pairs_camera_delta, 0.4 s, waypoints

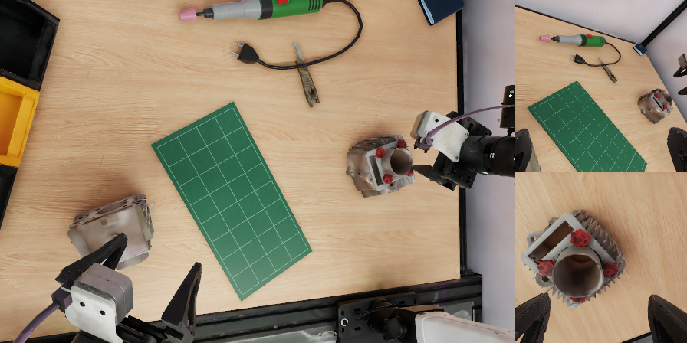R 299 -39 693, -38 -12 92, 37 -93 4, 71. L -113 98 434, 39 -75 53, 92 30 -25, 93. Camera 714, 33 -1 -94

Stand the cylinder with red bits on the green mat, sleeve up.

R: position x=-5 y=+13 z=+18 rotation rx=-0.3 ry=+1.8 rz=-14.0 grip=+7 | L: position x=+0 y=+0 z=+0
